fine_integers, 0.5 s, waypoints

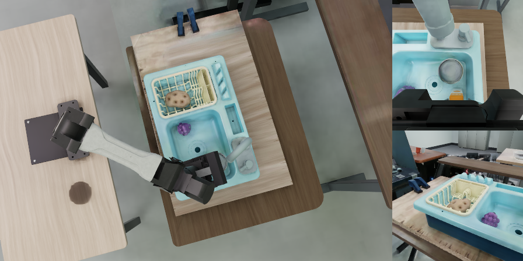R 354 -259 95, 49 2 -87, 2 -100 -1, 46. Camera 343 -289 1224, 5 15 -99, 97 -26 1
35425,-25854,9489,-30223,-310,-7962,4622

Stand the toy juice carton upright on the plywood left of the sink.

35610,-25784,8848,-30299,-201,-7891,4703
